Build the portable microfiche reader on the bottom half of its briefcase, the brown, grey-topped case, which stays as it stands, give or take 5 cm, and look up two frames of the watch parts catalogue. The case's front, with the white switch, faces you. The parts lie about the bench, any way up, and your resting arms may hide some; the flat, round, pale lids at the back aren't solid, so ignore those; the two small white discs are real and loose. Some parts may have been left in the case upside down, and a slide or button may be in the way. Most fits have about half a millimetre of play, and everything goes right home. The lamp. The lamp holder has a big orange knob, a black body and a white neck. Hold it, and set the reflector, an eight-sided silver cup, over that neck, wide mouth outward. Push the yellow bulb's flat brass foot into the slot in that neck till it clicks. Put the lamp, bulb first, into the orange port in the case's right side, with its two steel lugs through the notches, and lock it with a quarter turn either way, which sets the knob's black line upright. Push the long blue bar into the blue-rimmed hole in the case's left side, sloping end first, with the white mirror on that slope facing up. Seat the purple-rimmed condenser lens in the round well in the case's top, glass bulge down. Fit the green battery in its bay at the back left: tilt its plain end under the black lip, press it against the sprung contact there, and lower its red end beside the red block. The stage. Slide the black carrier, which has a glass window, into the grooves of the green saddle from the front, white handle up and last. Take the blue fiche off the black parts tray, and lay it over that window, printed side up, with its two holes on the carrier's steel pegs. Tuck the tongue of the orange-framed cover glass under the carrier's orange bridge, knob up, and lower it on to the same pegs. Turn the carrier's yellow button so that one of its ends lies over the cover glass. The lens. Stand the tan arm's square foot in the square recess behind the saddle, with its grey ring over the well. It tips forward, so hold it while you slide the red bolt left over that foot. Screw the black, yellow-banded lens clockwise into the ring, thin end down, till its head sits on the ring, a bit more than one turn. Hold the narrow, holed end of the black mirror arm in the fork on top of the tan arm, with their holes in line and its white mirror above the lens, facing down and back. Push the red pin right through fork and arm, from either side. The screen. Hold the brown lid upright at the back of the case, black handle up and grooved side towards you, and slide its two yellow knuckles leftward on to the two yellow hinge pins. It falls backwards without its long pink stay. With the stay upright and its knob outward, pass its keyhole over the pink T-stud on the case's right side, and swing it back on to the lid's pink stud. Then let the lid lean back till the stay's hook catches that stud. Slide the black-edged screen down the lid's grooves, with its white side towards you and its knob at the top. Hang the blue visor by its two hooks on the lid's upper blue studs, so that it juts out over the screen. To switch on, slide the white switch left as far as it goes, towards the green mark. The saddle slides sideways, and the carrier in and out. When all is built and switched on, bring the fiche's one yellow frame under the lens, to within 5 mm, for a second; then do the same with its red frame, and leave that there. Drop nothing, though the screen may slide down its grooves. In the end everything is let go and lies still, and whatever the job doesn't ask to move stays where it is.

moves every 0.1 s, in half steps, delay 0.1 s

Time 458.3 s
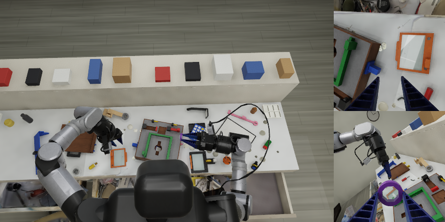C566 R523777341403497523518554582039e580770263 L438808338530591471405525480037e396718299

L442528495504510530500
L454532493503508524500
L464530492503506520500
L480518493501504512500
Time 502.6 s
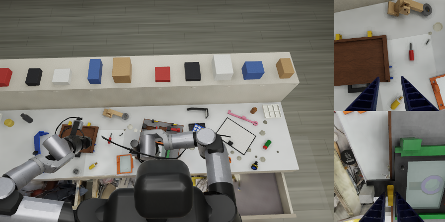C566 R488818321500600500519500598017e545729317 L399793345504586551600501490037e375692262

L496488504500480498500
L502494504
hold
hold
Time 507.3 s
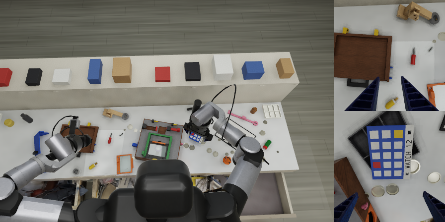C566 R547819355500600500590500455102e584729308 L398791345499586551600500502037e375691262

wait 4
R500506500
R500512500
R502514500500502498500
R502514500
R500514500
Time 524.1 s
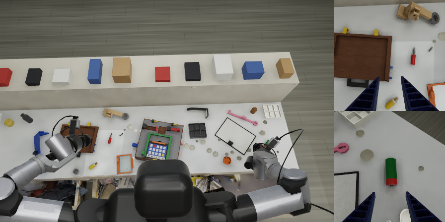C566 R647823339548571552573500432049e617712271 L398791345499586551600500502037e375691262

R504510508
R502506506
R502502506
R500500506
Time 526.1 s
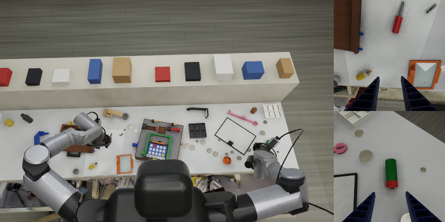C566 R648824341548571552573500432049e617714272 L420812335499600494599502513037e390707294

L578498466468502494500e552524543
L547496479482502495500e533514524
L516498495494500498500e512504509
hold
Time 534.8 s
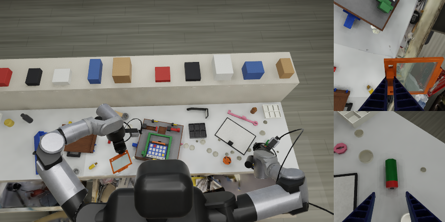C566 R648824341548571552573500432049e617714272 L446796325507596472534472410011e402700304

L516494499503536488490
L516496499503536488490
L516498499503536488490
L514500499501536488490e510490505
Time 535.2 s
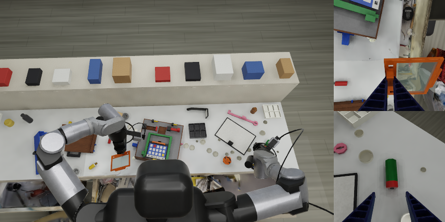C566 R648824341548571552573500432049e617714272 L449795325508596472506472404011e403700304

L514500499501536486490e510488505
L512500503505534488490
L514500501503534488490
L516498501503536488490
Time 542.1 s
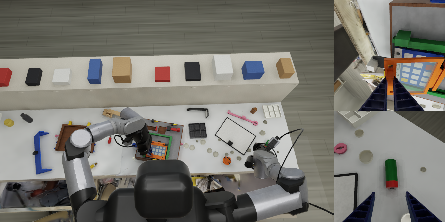C566 R648824341548571552573500432049e617714272 L484810326520592467518530594011e420719312

L500508502504500500490
L500510504506500500490
L498508502506500498490
L498508504508500498490
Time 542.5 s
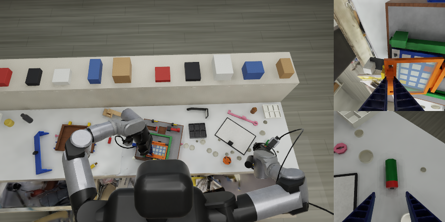C566 R648824341548571552573500432049e617714272 L484811327520593469518527595011e420719312

L498508500508500498490
L500506498508500498490
L498508498508500498490
L498508498508500498490e482508491
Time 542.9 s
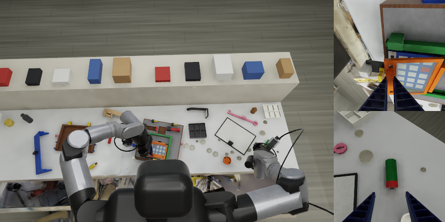C566 R648824341548571552573500432049e617714272 L484813327521595476518521596011e417719312

L498508498510500499490e480510491
L500506498510500499490
L500506498508500498490
L500506498508500498490
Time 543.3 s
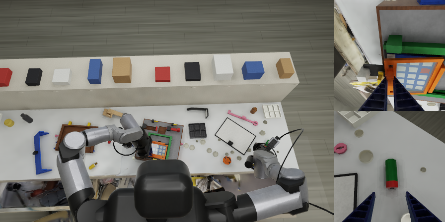C566 R648824341548571552573500432049e617714272 L484814327522596482519514597011e414719310

L498506498506500498490
L498506498506500498490
L498506498506498498490
L498504496506500498490
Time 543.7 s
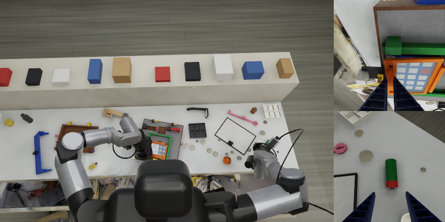C566 R648824341548571552573500432049e617714272 L484816327524596488519508598011e412719309

L498504498
L498506498504500498490
L498506498506500498490
L498506496506500500490
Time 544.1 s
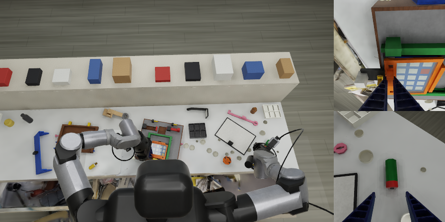C566 R648824341548571552573500432049e617714272 L484816327525597491519504598011e411719309

L500506496506500500490
L498506496506500498490
L496504498
L496502498
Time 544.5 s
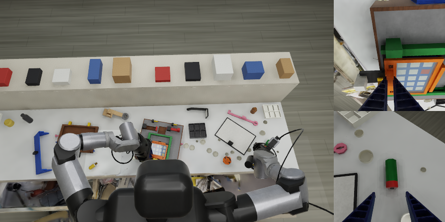C566 R648824341548571552573500432049e617714272 L484817327526597496519499598011e410719308

hold
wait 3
L498502498500500502514
L498502498500500502509
L500500498500500500506
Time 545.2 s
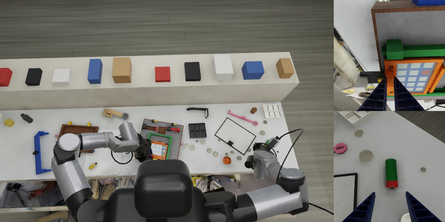C566 R648824341548571552573500432049e617714272 L484817327525597496519499598012e409719308

L504498502
L504498502
hold
L496478504
L490456503
L488446505
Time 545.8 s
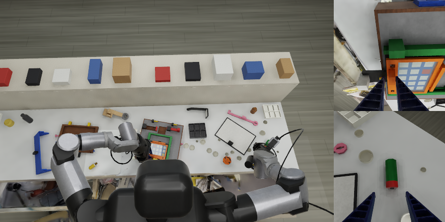C566 R648824341548571552573500432049e617714272 L483815327525597496518499598019e409717308

L490448501500500502500
L506470492503500514500
L521492485505500520500
L525502477503504520500
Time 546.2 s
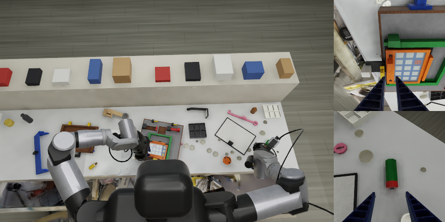C566 R648824341548571552573500432049e617714272 L483807326519598497517499599019e409711308

L509504488501502512500
L508502492502502508500
L506504492501500512500
L511504491501500512500
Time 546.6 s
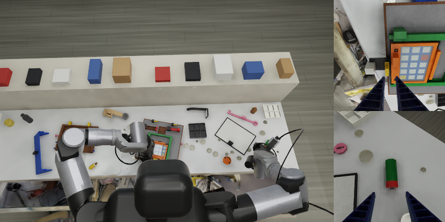C566 R648824341548571552573500432049e617714272 L486808324510599498518500598019e417710312

L506504494503500510500
L504502494502500508500
L504502494502500508500
L504502494502500508500
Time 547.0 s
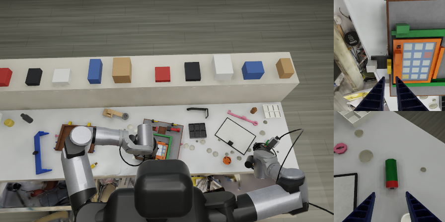C566 R648824341548571552573500432049e617714272 L487808322504600500518499598019e423710314

L504502494502502506500
hold
hold
hold
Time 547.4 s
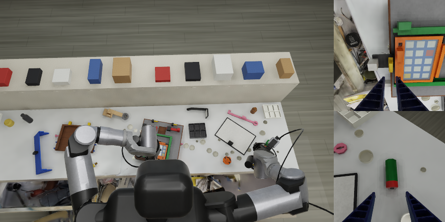C566 R648824341548571552573500432049e617714272 L489808321501600501519499598019e426710315

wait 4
L500508502
L500516502
L500522500
L500516498
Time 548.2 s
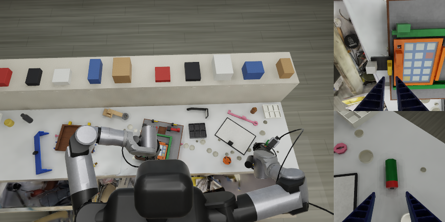C566 R648824341548571552573500432049e617714272 L488810322500600501519499598019e426711315

L500514498
L500518500
L500522498
L500516498
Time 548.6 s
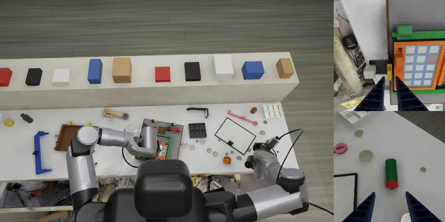C566 R648824341548571552573500432049e617714272 L488814322500600501519499598019e427713315

L500512498
L500512500
L500514498
L500512498
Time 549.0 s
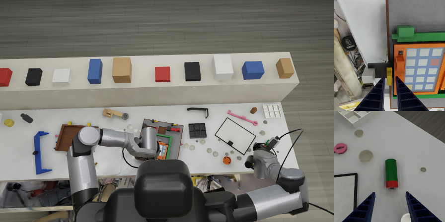C566 R648824341548571552573500432049e617714272 L488816322500600501519499598019e427715315

L500512498
L502510498
L502506498498500500489
L500502498500500500489
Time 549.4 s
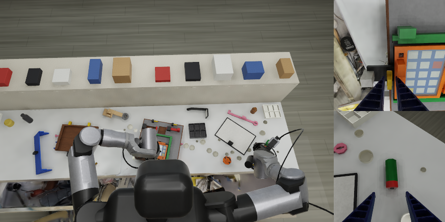C566 R648824341548571552573500432049e617714272 L488818322500600501519499598017e428716315

L500502498500500500494
hold
hold
hold
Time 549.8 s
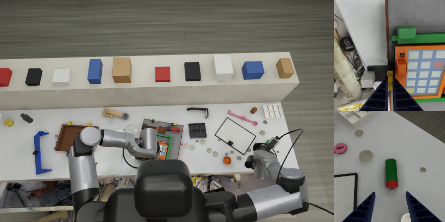C566 R648824341548571552573500432049e617714272 L488818322500600501519499598009e428716315

L500502498500484500500
L500502498500468500500
L500500498500464500500
L500500498500462498500
L500502498500462498500
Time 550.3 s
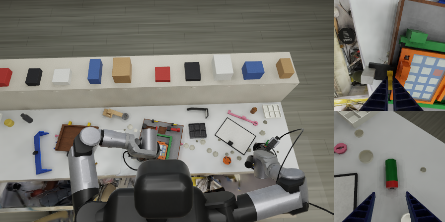C566 R648824341548571552573500432049e617714272 L488818322499600501496499600009e428716315

L500502498500464500500
L500500500500464500500
L500500500500464500500
L500500500500464500500
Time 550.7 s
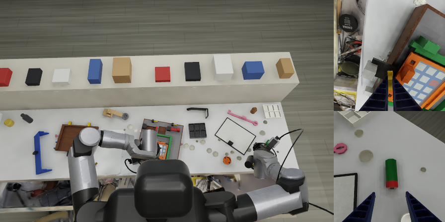C566 R648824341548571552573500432049e617714272 L488818322500600501468499595009e427717314

L500500500500462500500
L500500500500462500500
L500500500500464500500
L500500500500464500500
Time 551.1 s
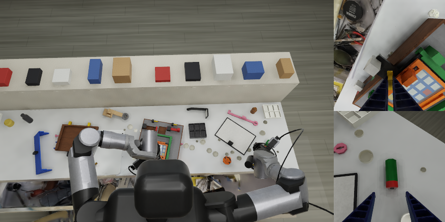C566 R648824341548571552573500432049e617714272 L488818322499600500442499582009e427718314

L500500500502464500500
L500500500502464500500
L502500500500464500500
L502500500500462498500
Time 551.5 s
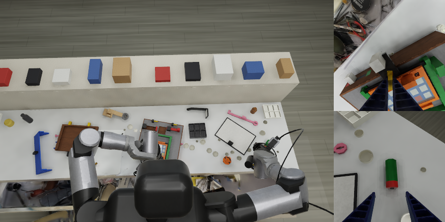C566 R648824341548571552573500432049e617714272 L488818322499600501422499562009e427720314

L502500500500462498500
L500500500500464500500
L500500500500464500500e506496502
L502500500500462500500e508494502
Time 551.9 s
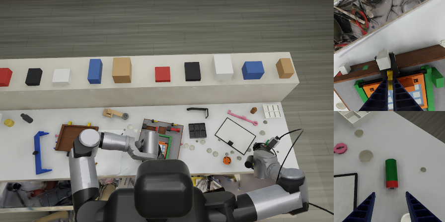C566 R648824341548571552573500432049e617714272 L488818322499600500407499538009e427721314

L500500500502464500500
L500500500502480500509
L500500500500496500509
L502500500498500500506
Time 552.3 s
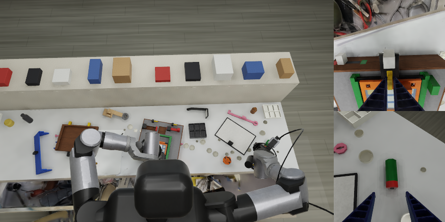C566 R648824341548571552573500432049e617714272 L488818322499600501402499519013e428720314

L502500498
hold
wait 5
L496474500
L492450500
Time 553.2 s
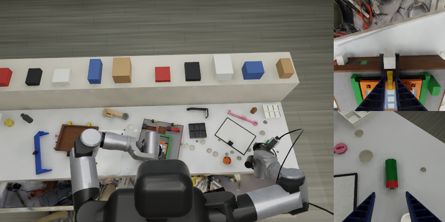C566 R648824341548571552573500432049e617714272 L488817321499600500402499519017e427720314

L466456504500498500500
L442476499498498500500
L438488497496498500500
L438496493496498500500e451472483
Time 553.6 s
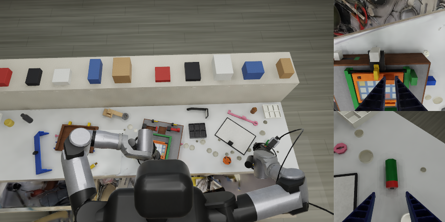C566 R648824341548571552573500432049e617714272 L480810321499600499402499518017e419714313

L432500494496496500500e449474481
L426502494494496502500
L456502496
L456504494496498502539
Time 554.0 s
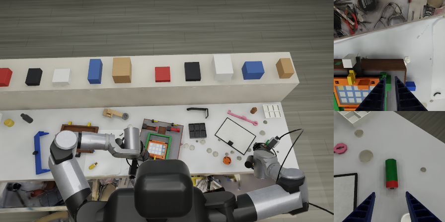C566 R648824341548571552573500432049e617714272 L467810320499600496401500515017e408710308

L440502493496498500539
L424504494496496502525
L456504496496498500507
L458504494496498500500
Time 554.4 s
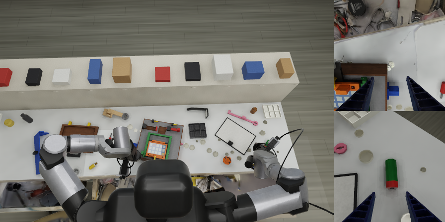C566 R648824341548571552573500432049e617714272 L455810319498600493401499514055e400708303

L440502495496496500500
L424504494496496502500
L456504496
L456504494496496500500
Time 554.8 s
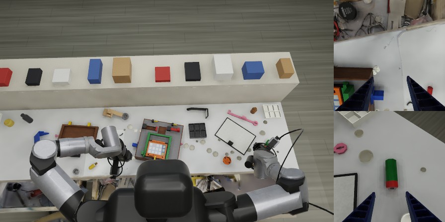C566 R648824341548571552573500432049e617714272 L444811319498600491401499512055e393706297

L440502495494496500500
L422504496496494502500
L456502498
L454502495496498500500
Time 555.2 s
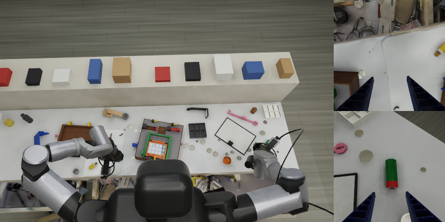C566 R648824341548571552573500432049e617714272 L433811318498599488401500510055e388704292

L440502495494498500500
L422504498496494502500
L456504498
L454504497498496502500
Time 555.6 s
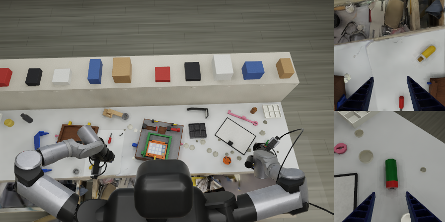C566 R648824341548571552573500432049e617714272 L422811317499599485400500509055e384703286

L440502495496496500500
L422504494496494502500
L454504497
L454502497496496502500
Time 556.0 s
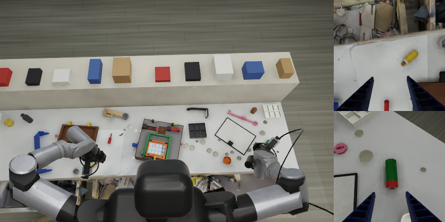C566 R648824341548571552573500432049e617714272 L410812316498598482400500507055e381702282

L438502497
L420502496496494502500
L452502495496494500500
L452502495
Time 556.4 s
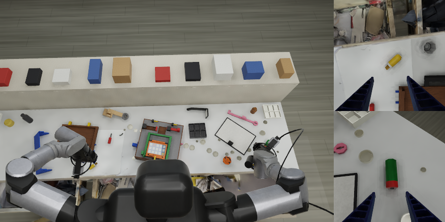C566 R648824341548571552573500432049e617714272 L399812315499598480400500506055e380701279

L438504495496498502500
L422504494494494504500
L452502495
L456510494
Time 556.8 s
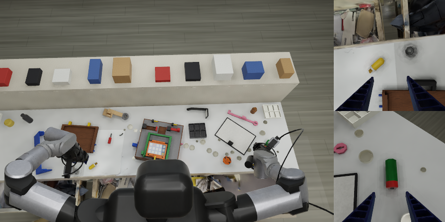C566 R648824341548571552573500432049e617714272 L388812314499597477400499504055e379702278

L450516493498498500500
L446516493496496500500
L462512496
L478518495
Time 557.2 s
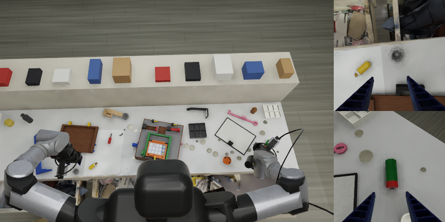C566 R648824341548571552573500432049e617714272 L379815313499597475400500503055e379704277

L490522493
L494522494
L494518496
L496514498
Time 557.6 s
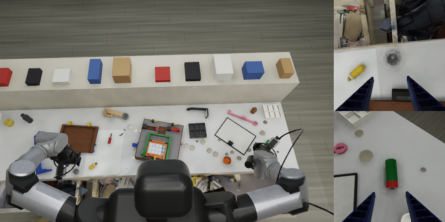C566 R648824341548571552573500432049e617714272 L377819313499597475400500502055e379706278

L496512498
L496512498
L496512496
L496510496
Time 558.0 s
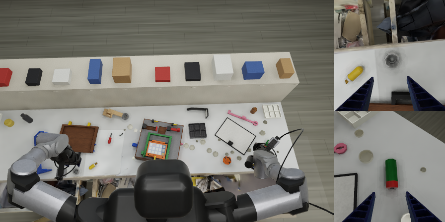C566 R648824341548571552573500432049e617714272 L377821312499597475400500502055e379707279

L496508498
L498506498
hold
hold
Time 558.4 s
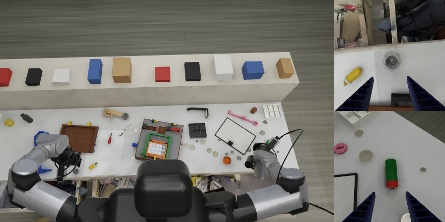C566 R648824341548571552573500432049e617714272 L377822312499597475400500502055e379708279

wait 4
R504502502
R506506506
R508508508500498500500
R508508508
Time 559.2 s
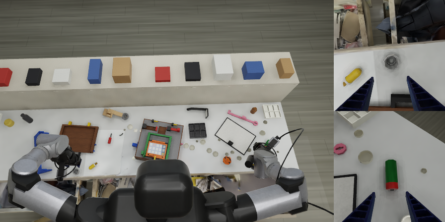C566 R648825342548571552574500432049e616715272 L377823312499597475400500502055e379708279

R512506507498498500500
R510508507
R508504504
R506506504
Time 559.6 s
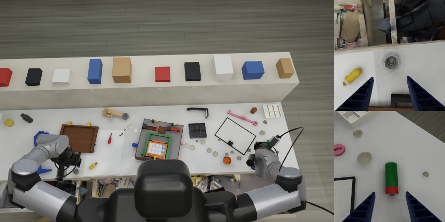C566 R650827343547571552574500433049e616717273 L377823312499597475400500502055e379708279

R508508506498500502500
R508508506
R510506509
R508508506
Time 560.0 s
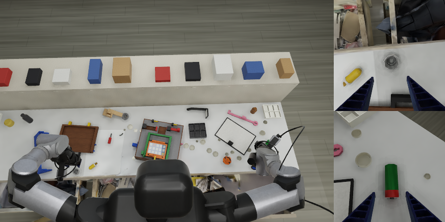C566 R651828344546572552574500433049e615718274 L377823312499597475400500502055e379708279

R506504504
R506506504
R506508506500498500500
R506510506
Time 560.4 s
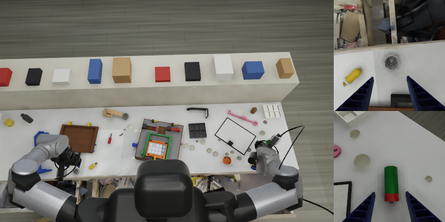C566 R652830345546572552575500433049e615720275 L377823312499597475400500502055e379708279

R510508505
R508508504
R508508506
R506510508
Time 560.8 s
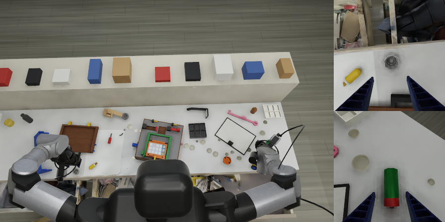C566 R654832347546572552575500434049e614722276 L377823312499597475400500502055e379708279

R506506506
R504502502
hold
hold
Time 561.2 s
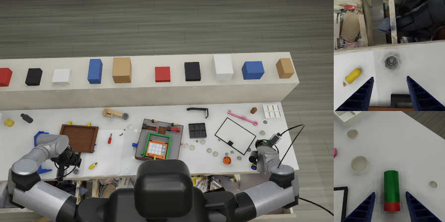C566 R654833348546572552575500434049e613723277 L377823312499597475400500502055e379708279

hold
hold
R500500500500500500460
R500500500500500500460
R500500500500500500465
